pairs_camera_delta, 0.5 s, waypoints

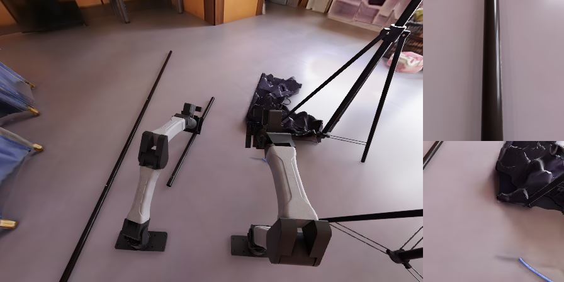R 200 13 733, 7 -15 99, 100 3 -6, 74. L -102 -54 1063, 21 1 98, 95 22 -20, 57. Camera 800, -1 -65 -76

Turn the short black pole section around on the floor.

R: position x=+0 y=+0 z=+0 | L: position x=-1 y=+6 z=+4 rotation rx=-0.4 ry=-0.7 rz=+0.1 grip=+1
